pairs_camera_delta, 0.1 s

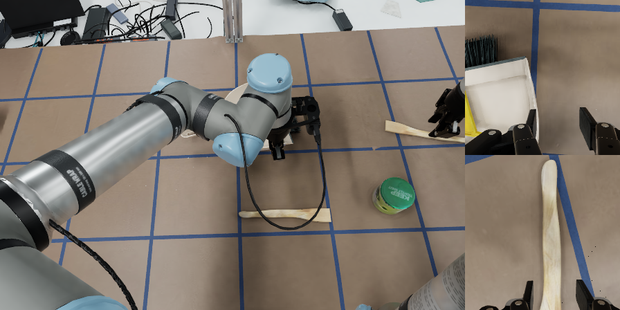R 575 -79 858, 5 41 91, -25 89 -39, 45. L 112 -19 791, 13 39 91, 10 91 -41, 45. Camera 824, -5 -41 -91

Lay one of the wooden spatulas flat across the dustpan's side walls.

R: position x=+0 y=+0 z=+0 rotation rx=+0.0 ry=+0.1 rz=+0.1 grip=-1 | L: position x=+2 y=+10 z=-8 rotation rx=+0.2 ry=-0.2 rz=+0.8
